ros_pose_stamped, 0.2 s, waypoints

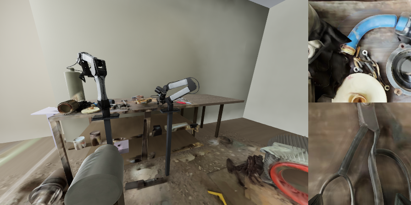R 157 -252 411, 59 0 -81, -1 -100 -1, 57. L 279 483 679, 49 1 -87, 0 -100 -1, 98. Camera -824 115 676, 93 -28 -23, -28 -96 0
right_pose: {position: {x: 0.1572, y: -0.2517, z: 0.4108}, orientation: {x: -0.950, y: 0.008, z: -0.312, w: 0.001}}
right_gripper: {position: 0.0568}
left_pose: {position: {x: 0.2791, y: 0.4827, z: 0.6794}, orientation: {x: -0.967, y: 0.000, z: -0.256, w: 0.004}}
left_gripper: {position: 0.0982}

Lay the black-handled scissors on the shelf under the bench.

right_pose: {position: {x: 0.1587, y: -0.2469, z: 0.4008}, orientation: {x: -0.946, y: 0.012, z: -0.324, w: 0.000}}
right_gripper: {position: 0.0824}
left_pose: {position: {x: 0.2792, y: 0.4827, z: 0.6795}, orientation: {x: -0.967, y: 0.000, z: -0.256, w: 0.004}}
